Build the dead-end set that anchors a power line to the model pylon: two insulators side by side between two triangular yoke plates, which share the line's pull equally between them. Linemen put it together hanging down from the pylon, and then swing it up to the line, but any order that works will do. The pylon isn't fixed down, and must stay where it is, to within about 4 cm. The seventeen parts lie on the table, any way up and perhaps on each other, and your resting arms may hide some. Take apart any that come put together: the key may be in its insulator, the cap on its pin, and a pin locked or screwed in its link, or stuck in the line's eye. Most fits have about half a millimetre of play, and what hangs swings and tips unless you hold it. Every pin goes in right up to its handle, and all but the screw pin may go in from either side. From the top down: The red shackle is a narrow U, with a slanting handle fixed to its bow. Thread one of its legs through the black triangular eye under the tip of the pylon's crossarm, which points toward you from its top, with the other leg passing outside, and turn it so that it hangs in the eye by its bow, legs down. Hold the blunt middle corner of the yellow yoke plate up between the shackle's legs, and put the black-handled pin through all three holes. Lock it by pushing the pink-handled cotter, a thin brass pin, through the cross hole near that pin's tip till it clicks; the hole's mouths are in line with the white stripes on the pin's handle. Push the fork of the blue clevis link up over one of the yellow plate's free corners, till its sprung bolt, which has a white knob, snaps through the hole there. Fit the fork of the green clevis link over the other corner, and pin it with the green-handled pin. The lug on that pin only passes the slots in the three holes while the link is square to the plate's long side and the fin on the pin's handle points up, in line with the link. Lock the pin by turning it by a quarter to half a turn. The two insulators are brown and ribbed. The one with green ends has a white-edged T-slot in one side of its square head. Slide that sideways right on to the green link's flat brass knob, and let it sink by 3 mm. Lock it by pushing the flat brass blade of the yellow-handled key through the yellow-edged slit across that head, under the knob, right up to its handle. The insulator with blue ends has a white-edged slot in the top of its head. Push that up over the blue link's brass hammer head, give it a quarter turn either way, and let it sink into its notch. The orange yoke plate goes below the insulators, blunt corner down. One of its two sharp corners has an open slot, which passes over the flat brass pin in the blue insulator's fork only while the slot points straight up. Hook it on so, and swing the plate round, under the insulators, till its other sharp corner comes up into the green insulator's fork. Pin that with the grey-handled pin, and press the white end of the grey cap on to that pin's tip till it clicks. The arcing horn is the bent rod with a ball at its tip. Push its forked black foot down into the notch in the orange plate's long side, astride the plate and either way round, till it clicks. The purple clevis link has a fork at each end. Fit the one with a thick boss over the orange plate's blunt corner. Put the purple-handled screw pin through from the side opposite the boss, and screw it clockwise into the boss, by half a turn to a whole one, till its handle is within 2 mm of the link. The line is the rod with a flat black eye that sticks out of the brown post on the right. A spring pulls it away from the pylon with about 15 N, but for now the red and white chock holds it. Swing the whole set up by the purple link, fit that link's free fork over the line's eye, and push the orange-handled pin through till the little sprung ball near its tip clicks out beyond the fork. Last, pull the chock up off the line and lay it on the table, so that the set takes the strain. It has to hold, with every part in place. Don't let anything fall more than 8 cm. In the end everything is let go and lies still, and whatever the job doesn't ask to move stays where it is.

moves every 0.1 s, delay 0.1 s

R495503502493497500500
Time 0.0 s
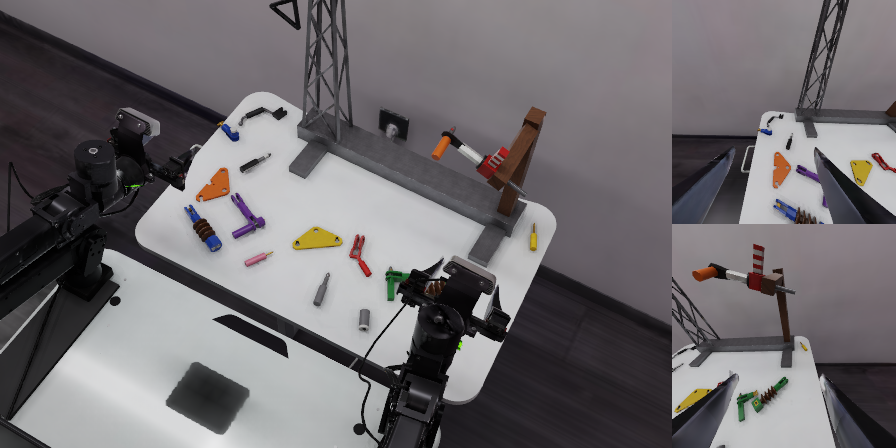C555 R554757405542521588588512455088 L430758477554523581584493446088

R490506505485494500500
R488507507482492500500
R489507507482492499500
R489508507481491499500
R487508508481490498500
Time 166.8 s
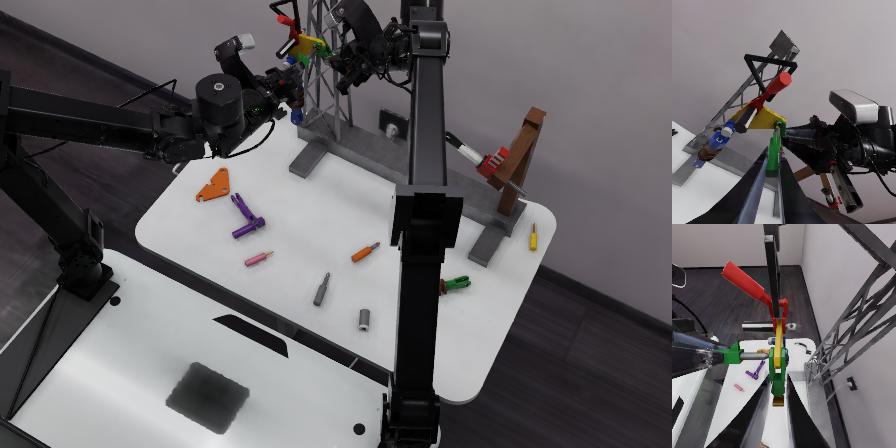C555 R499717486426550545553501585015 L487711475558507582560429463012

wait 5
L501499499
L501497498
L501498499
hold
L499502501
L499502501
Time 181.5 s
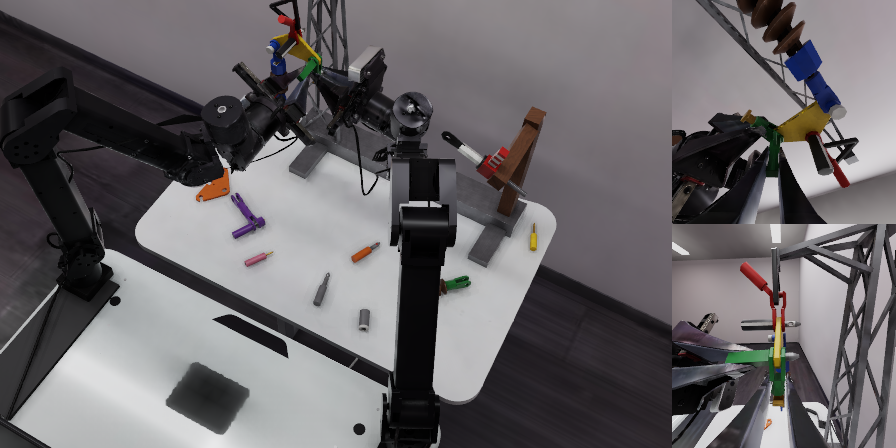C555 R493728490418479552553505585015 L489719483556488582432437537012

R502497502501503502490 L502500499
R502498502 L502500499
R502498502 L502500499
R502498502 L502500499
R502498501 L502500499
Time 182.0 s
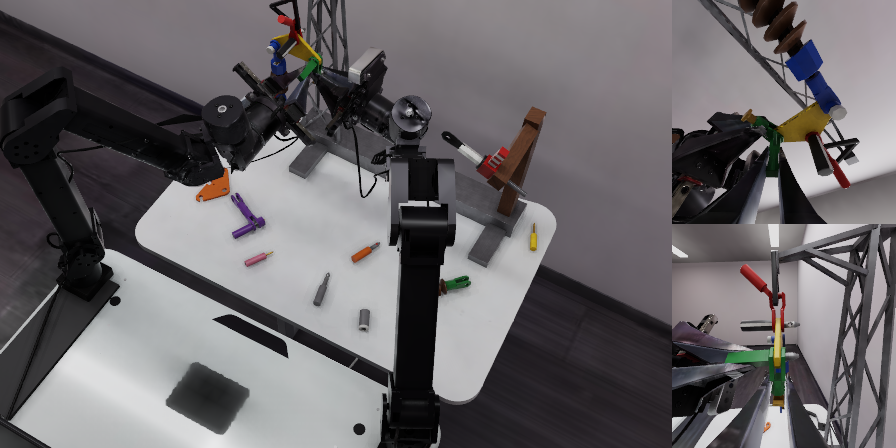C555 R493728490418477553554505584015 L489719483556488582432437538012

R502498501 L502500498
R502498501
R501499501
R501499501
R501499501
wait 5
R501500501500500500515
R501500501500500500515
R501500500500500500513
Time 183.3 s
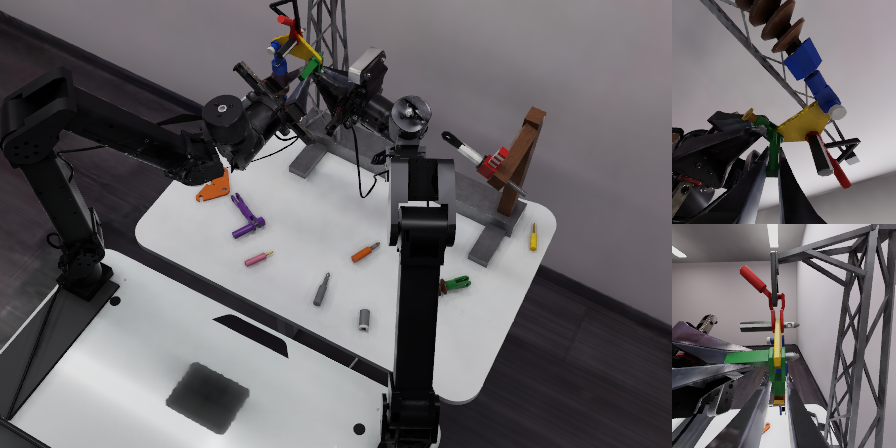C555 R492728490418477553553505584021 L490718482558488581432438539012

R507499503 L496503503
R508498503 L496503503
R506499502 L496503503
R504499502 L496502503
R502509501 L497501502
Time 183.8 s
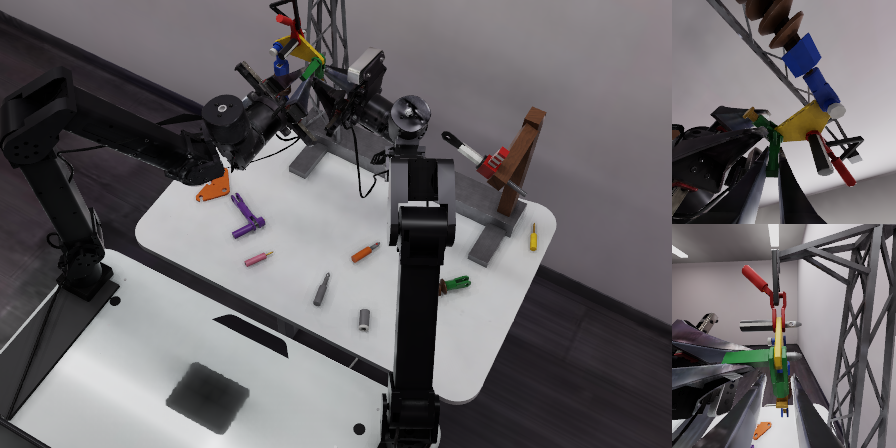C555 R492728490418477553553505584029 L490718482558487580432438539012

R501519501 L498501501
R501528501
R501532501
R504525505494506502517
R507520509488511503517
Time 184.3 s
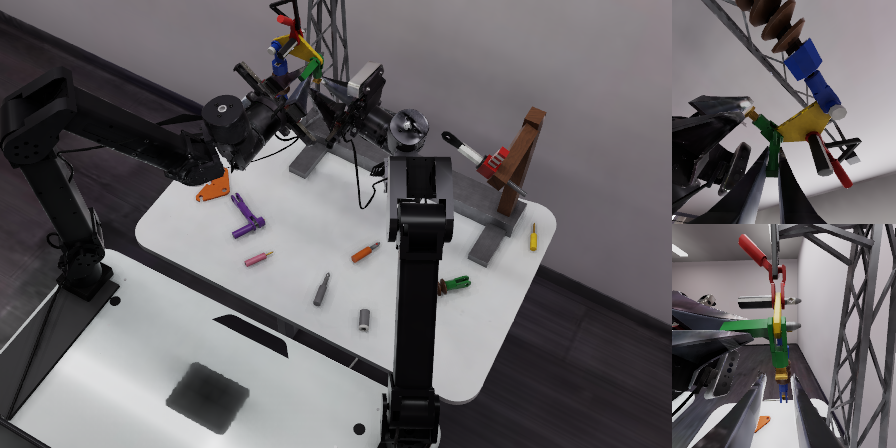C555 R493738490419478555555507584035 L489719483557488581432437538012

R509518513483514503510
R509516513482514502500
R510519511482514502500
R511522510481514502500
R511523508481514501500
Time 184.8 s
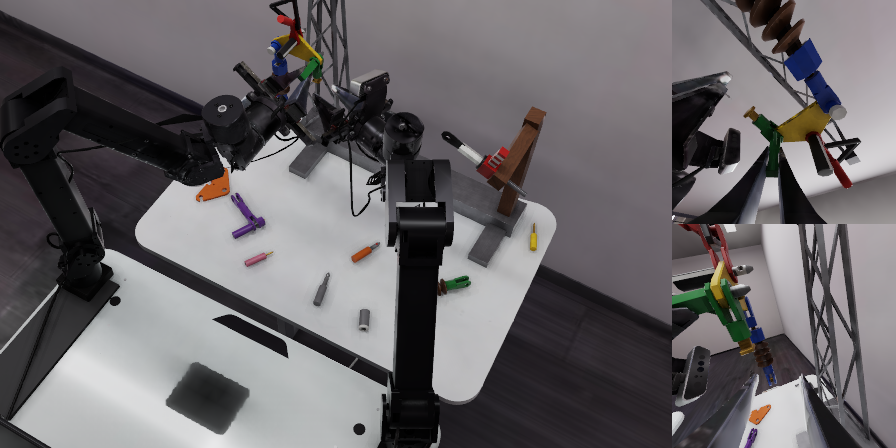C555 R497745493432491573568528567045 L489719483557488581432437538012

R512522506481513501500
R513524503481513501500
R514525502480513502500
R514525499480513502500
R513524497480513502500
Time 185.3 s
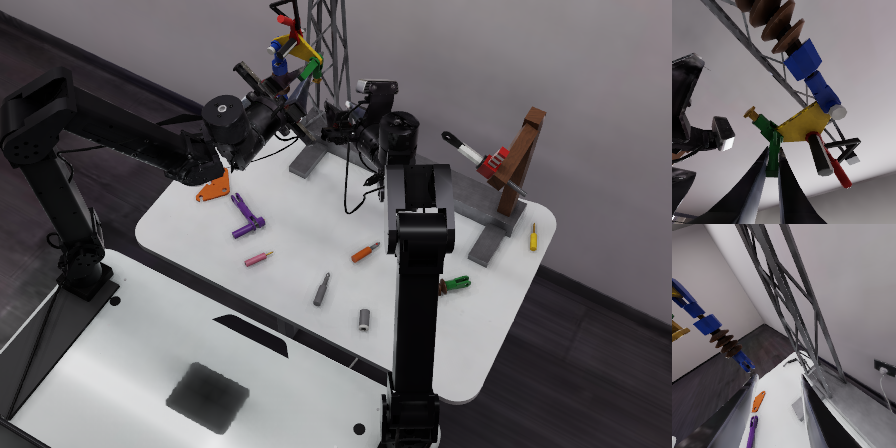C555 R503756494450516585580547538045 L489719483557488581432437538012

R514524495481513501500
R515524494480513501500
R516525491480513501500
R516524489480513502500
R515522488481513502500
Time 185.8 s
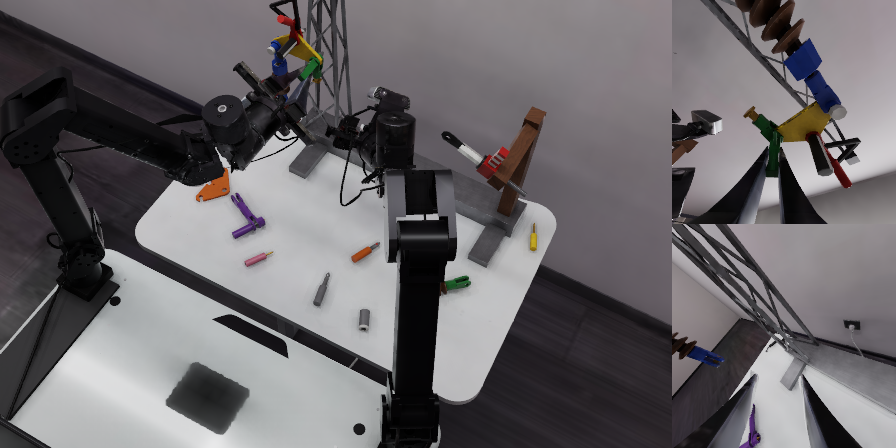C555 R509765490466539585583555508045 L489719483557488581432437538012

R516522486482513501500
R516521484482514501500
R516520483482514501500
R517520480482514501500
R517520479482515501500
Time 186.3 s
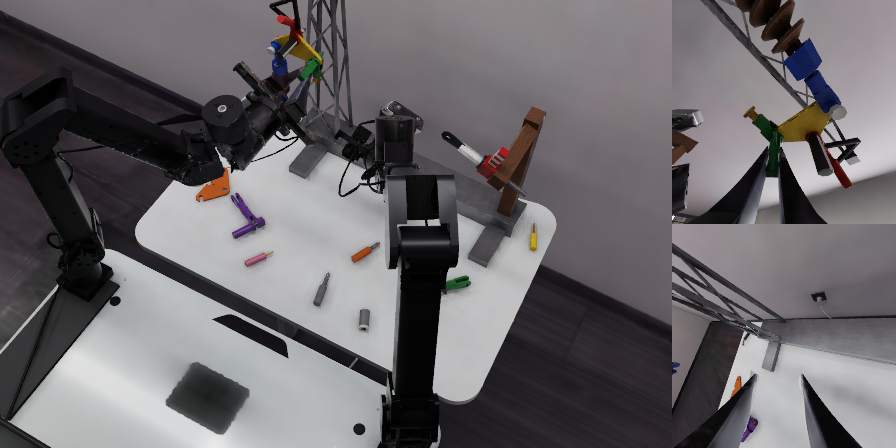C555 R516774482482562576581554475045 L489719483557488581432437538012

R518519476482515500500
R518518475482515500500
R518517472482515499500
R518517471482516499500
R519517468482516498500
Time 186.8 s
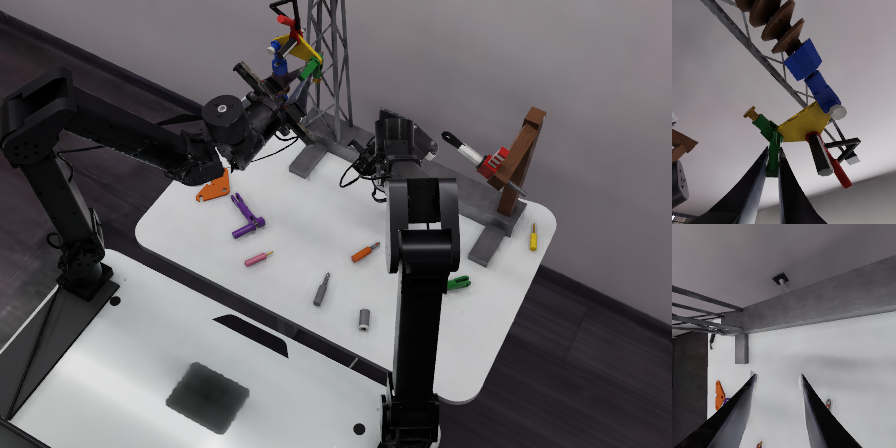C555 R524781469500582557570540441045 L489719483557488581432437538012

R519516467482516498500
R519515465482516497500
R518515464482516496500
R518514462482516495500
R518513460481516495500
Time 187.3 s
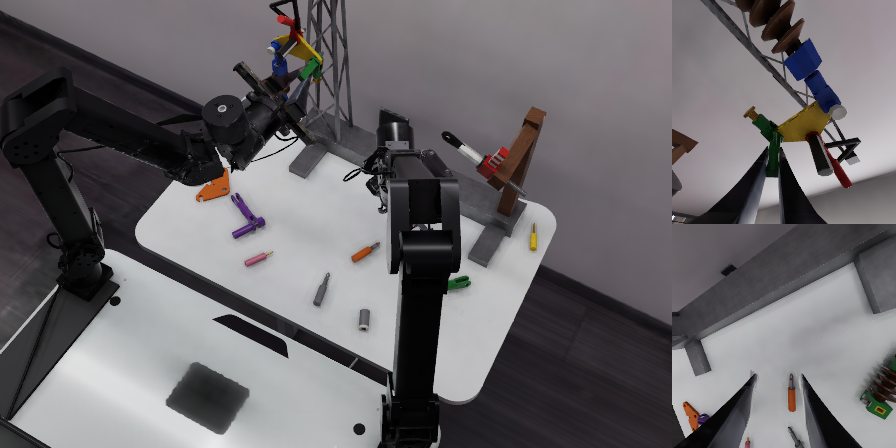C555 R530786456513593534556522420045 L489719483557488581432437538012

R518513458480516495500
R518514456480515494500
R516512457481513493500
R514509462483511494500
R511507469486509495500
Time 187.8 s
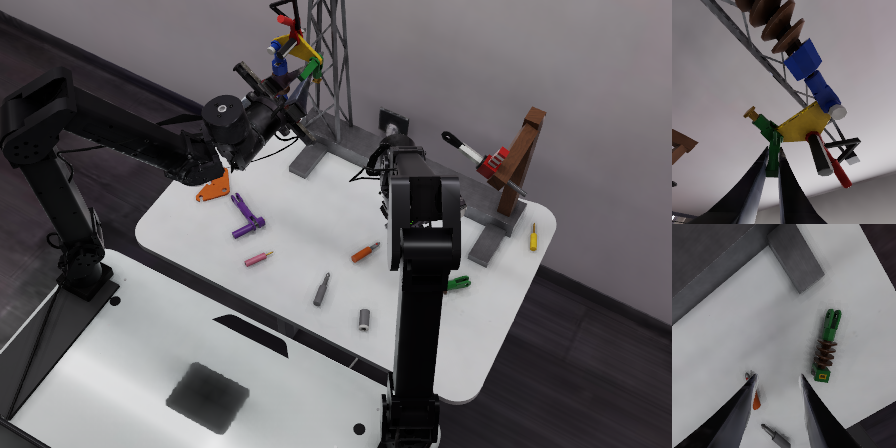C555 R536789439524597506538496407045 L489719483557488581432437538012

R508505480491506496500
R507504482492505496500
R507504482492504496500
R507504481491504496500
R506503483491503496500
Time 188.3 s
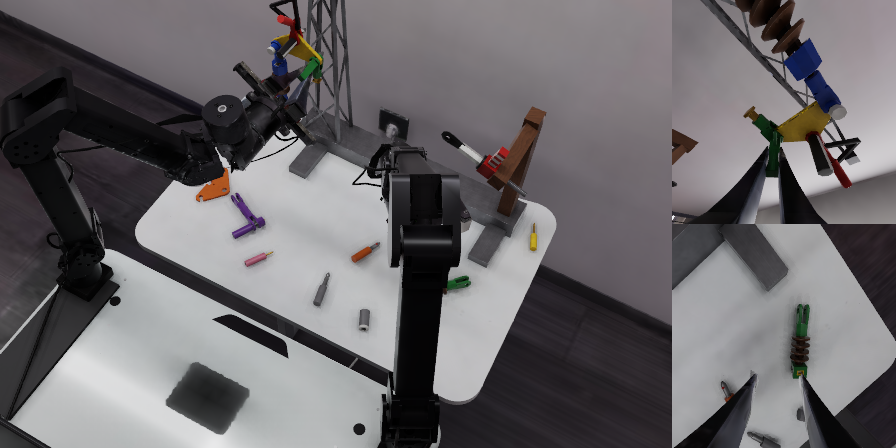C555 R538789432528596493529485405045 L489719483557488581432437538012

R505503484492503497500
R505502485493502497500
R505503485493502497500
R506503485493502497500
R505503487494502497500
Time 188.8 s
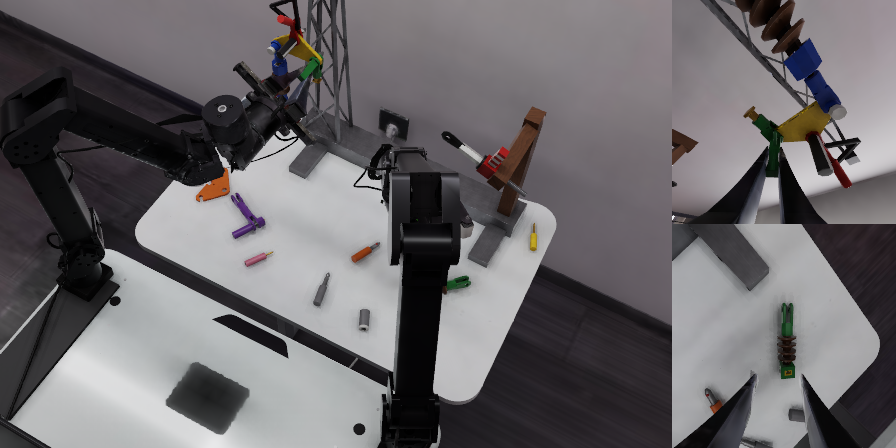C555 R539789429530594486525478406045 L489719483557488581432437538012

R504502490495501497500
R504502491496500498500
R503502492496500498500
R503502493496500498500
R503502493496500498500
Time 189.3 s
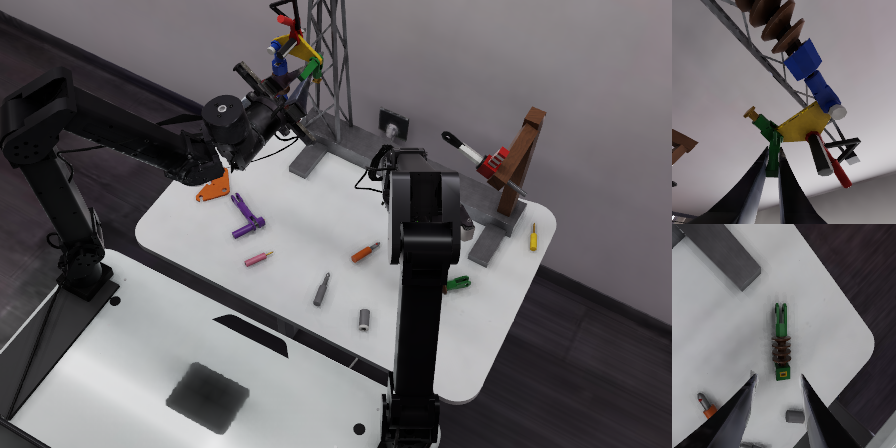C555 R540790427531594484523476406045 L489719483557488581432437538012

R502501495
R501500497
hold
hold
hold
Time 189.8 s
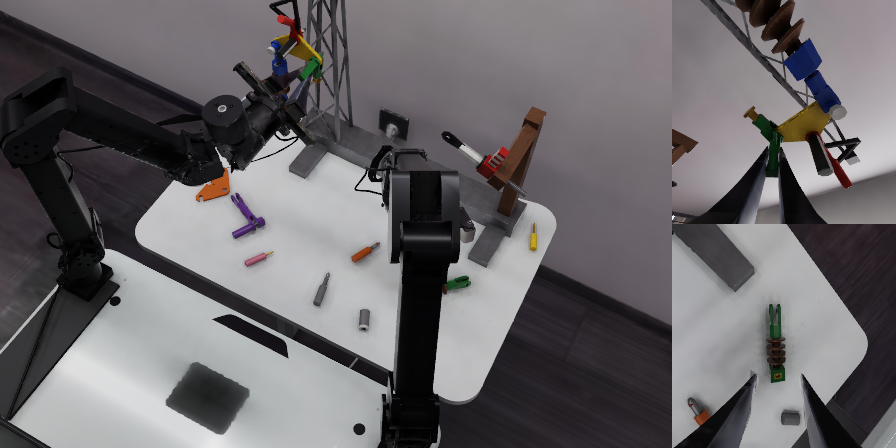C555 R540790426532593481522473406045 L489719483557488581432437538012

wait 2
R501511499
R502520498
R502519498
R502516500501499500500
R502514501
R502514500
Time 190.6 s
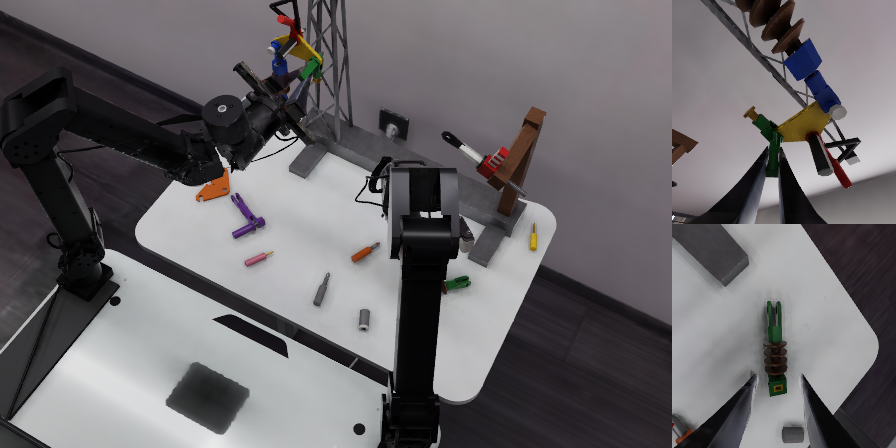C555 R541797425533593480522472406045 L489719483557488581432437538012

R502511500
R502509500
R502507500
R502507500
R502508500
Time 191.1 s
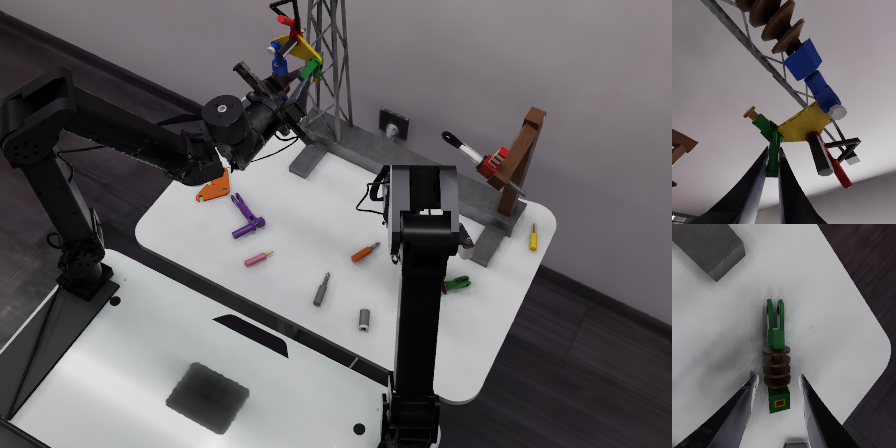C555 R541801425533593481522473406045 L489719483557488581432437538012

R502508500
R501505500
R501502500
hold
hold
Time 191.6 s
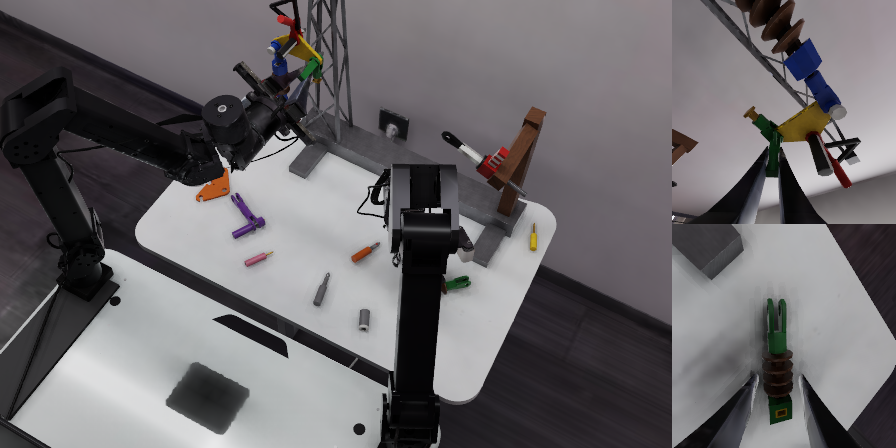C555 R542803424533593481522473406045 L489719483557488581432437538012

R500501500500499500460
R500501500500499500460
R500501500500499500468
R500500500500500500470
R500500500500500500470
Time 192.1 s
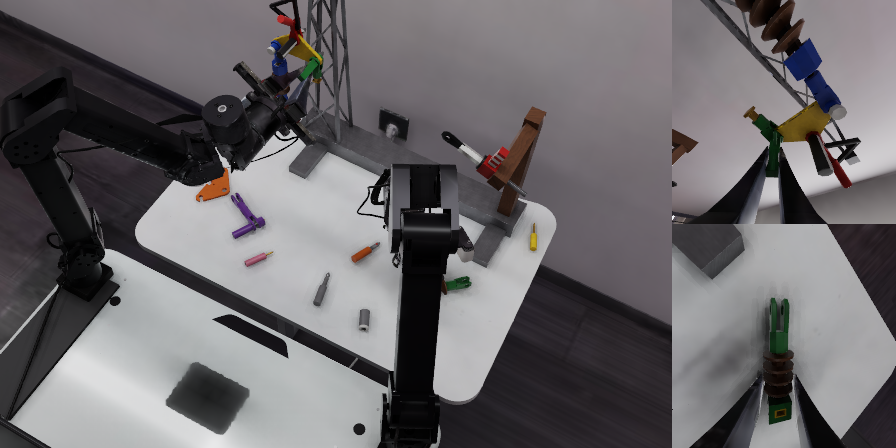C555 R542803424533593481523473407030 L489719483557488581432437538012

R500501500500500500470
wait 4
R498487501
R496473502
R494462503
R493459503
R487475509504505505490
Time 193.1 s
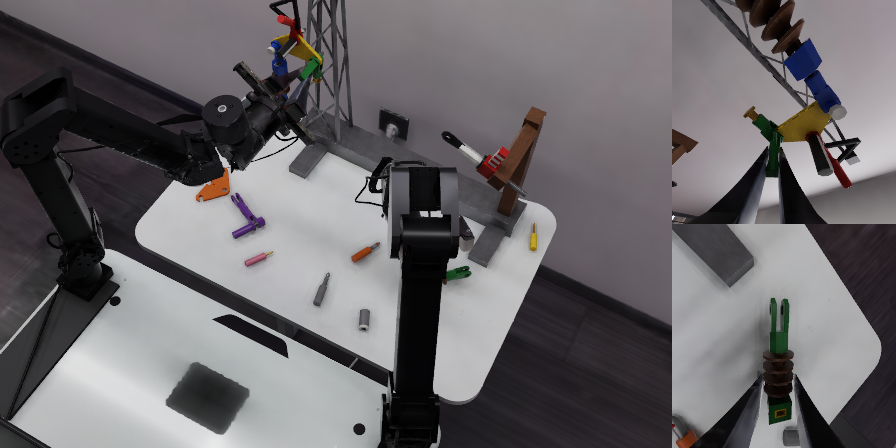C555 R541795426533593482524473407030 L489719483557488581432437538012

R481490516508510510490
R474498524511513515490
R472499528512513516490
R472497530512513517490
R472496530512513518490
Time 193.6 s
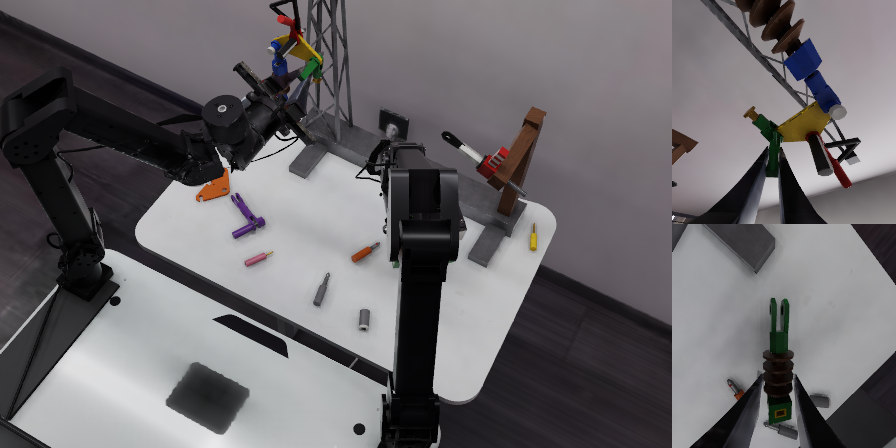C555 R531791436514599492511491401030 L489719483557488581432437538012

R471493531511513519490
R471491531511512519490
R470487532510512520490
R470485532510511521490
R470482532509510521490
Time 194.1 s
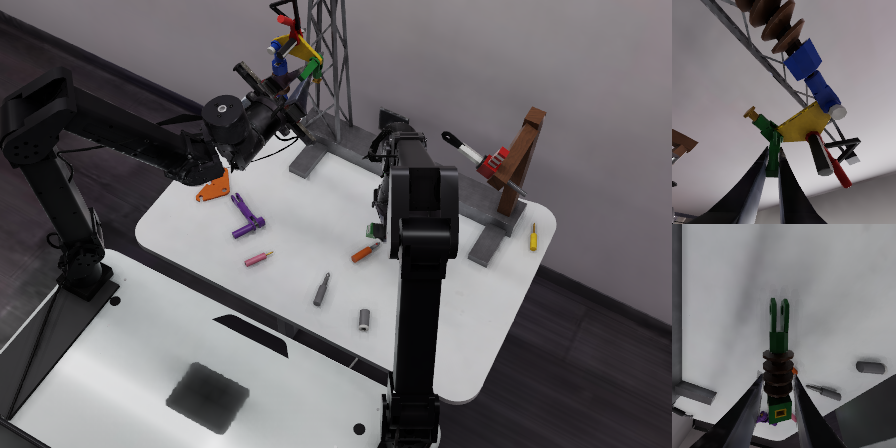C555 R519788449487599508493507401030 L489719483557488581432437538012

R471480531509509522490
R480484521506506515490
R479482520505506516490
R476478524506506519490
R471470529508506523490
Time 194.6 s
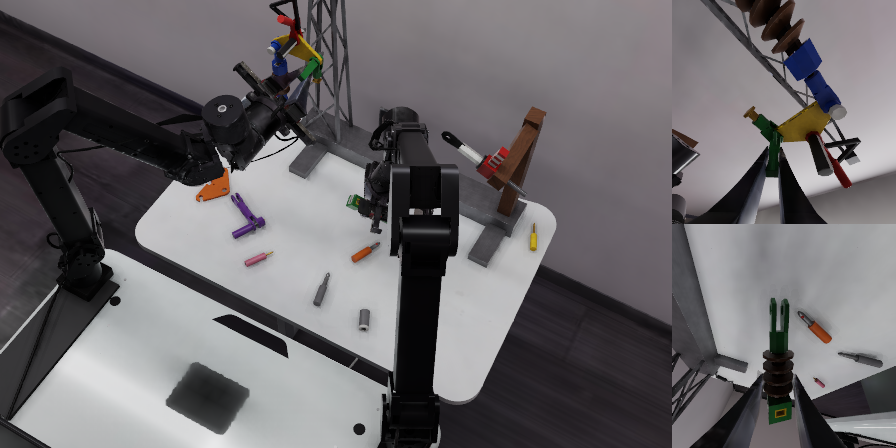C555 R510783460465592520478512403030 L489719483557488581432437538012

R470466529508506524490
R471463526506505525490
R471461525506503526490
R472458522505501526490
R473455521505500526490
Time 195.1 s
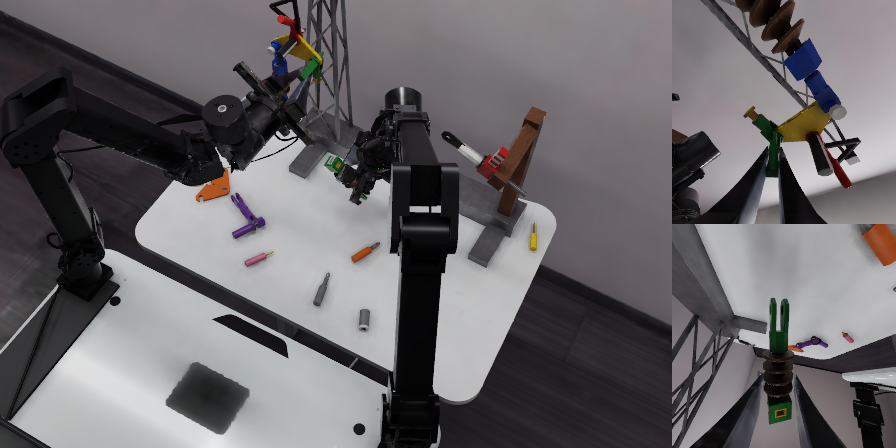C555 R500771471442576530467512406030 L489719483557488581432437538012

R475452517505498526490
R476450514504497526490
R477449510504495526490
R479447507503493526490
R481446503503491526490
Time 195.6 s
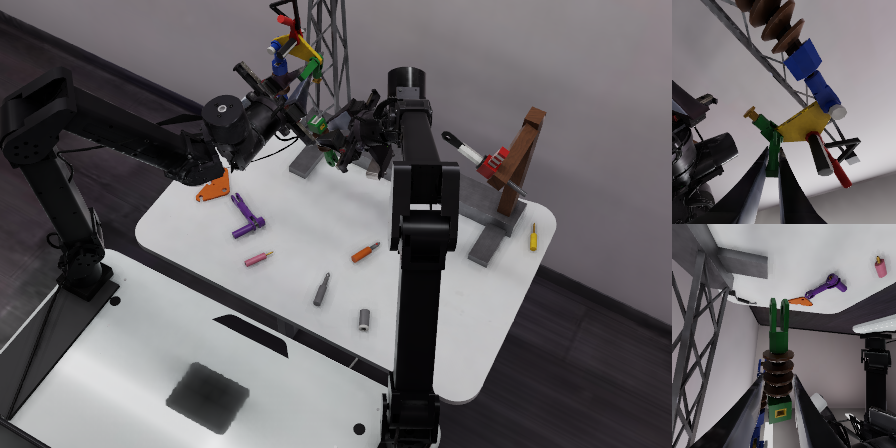C555 R491754478420550533464504407030 L489719483557488581432437538012

R483444499502489525490
R488460497502492517490
R493477496502494509490
R497488497501497504490
R497489496501497503490
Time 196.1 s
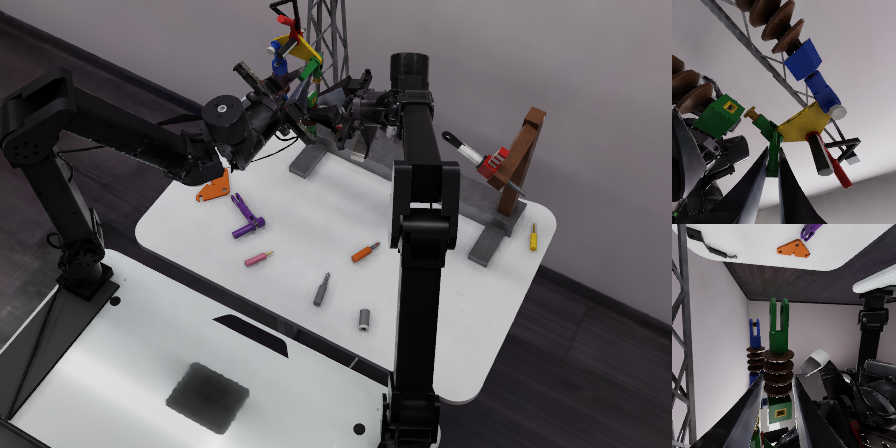C555 R487740480409530528470497405030 L489719483557488581432437538012

R497489497502497503490
R497489497502497503490
R498491497502498503490
R498494498
R499496499
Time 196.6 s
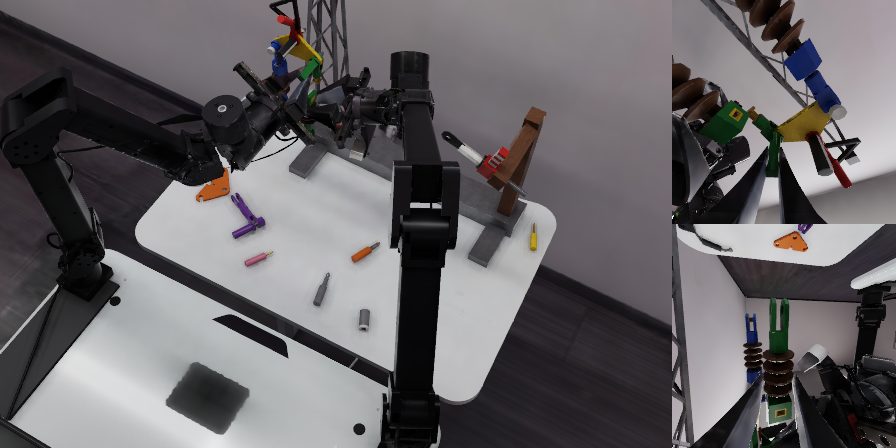C555 R487739479407527526472497404030 L489719483557488581432437538012

R499496499
R499497499
R500498499
hold
hold
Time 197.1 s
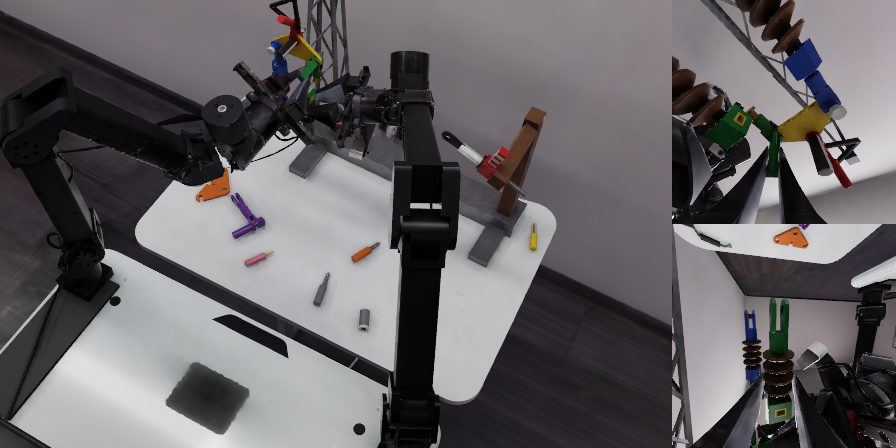C555 R486738479407526526472498404030 L489719483557488581432437538012

hold
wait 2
R502499503500500499490
R503497505501500499490
R504498506502500498490
R504503506
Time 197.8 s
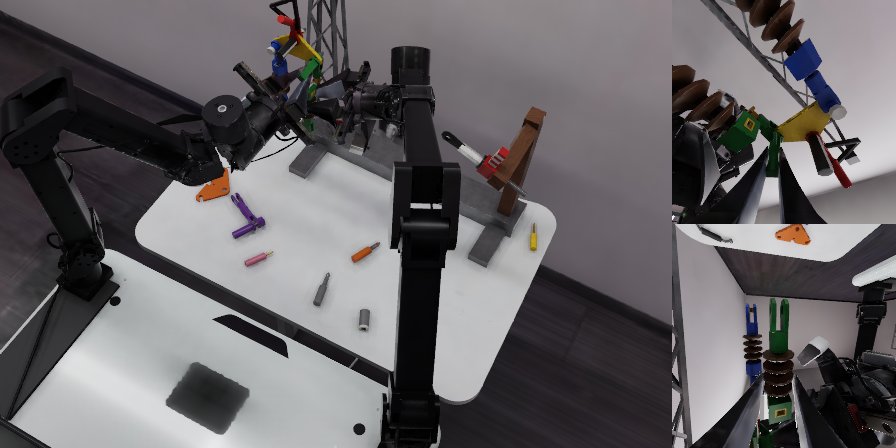C555 R487735479407526527473500404030 L489719483557488581432437538012

R505504507500500498490
R505504507501500498490
R503505504
R502506502
R501506502
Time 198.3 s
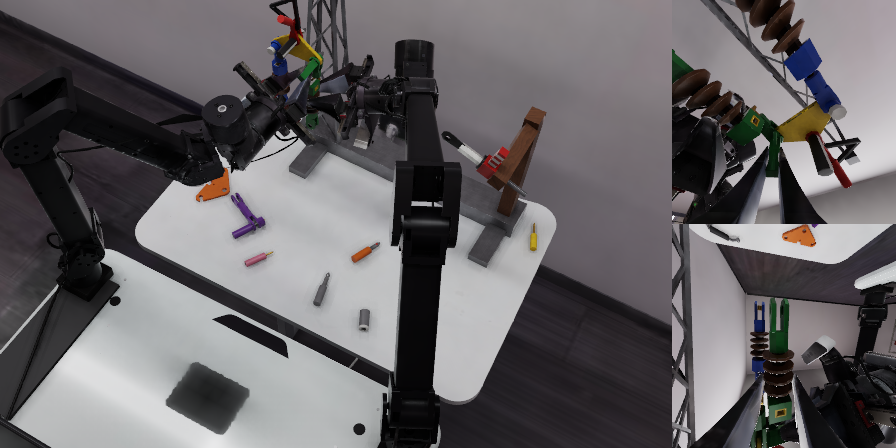C555 R488735481407527527473503404030 L489719483557488581432437538012

R501505502
R501505502
R501504501
R501503501
R501502501
